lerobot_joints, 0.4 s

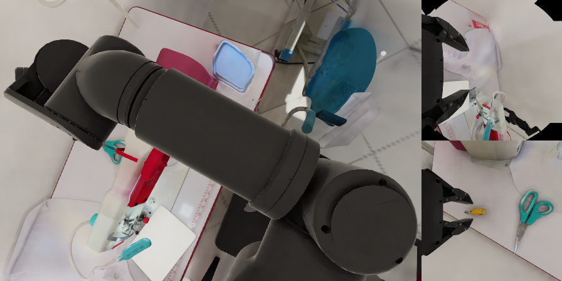R joints 79 -173 -17 -57 -51 4 36, 612 -220 59, 19 -15 -97, 91 40 12, 46. L joints 54 8 46 -159 23 47 -35, 272 332 214, 80 -22 -56, -26 -96 0, 108. Camera 96 -239 816, 18 3 -98, -90 -40 -18
{"right_j1.pos": 78.6, "right_j2.pos": -173.2, "right_j3.pos": -17.0, "right_j4.pos": -57.3, "right_j5.pos": -51.4, "right_j6.pos": 4.2, "right_j7.pos": 35.8, "right_grip.pos": 43, "left_j1.pos": 54.5, "left_j2.pos": 7.7, "left_j3.pos": 45.6, "left_j4.pos": -159.5, "left_j5.pos": 23.4, "left_j6.pos": 47.2, "left_j7.pos": -34.7, "left_grip.pos": 100}

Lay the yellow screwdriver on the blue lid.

{"right_j1.pos": 79.9, "right_j2.pos": -173.3, "right_j3.pos": -17.4, "right_j4.pos": -56.1, "right_j5.pos": -51.2, "right_j6.pos": 4.1, "right_j7.pos": 35.8, "right_grip.pos": 42, "left_j1.pos": 54.5, "left_j2.pos": 7.7, "left_j3.pos": 45.6, "left_j4.pos": -159.5, "left_j5.pos": 23.4, "left_j6.pos": 47.2, "left_j7.pos": -34.7, "left_grip.pos": 100}
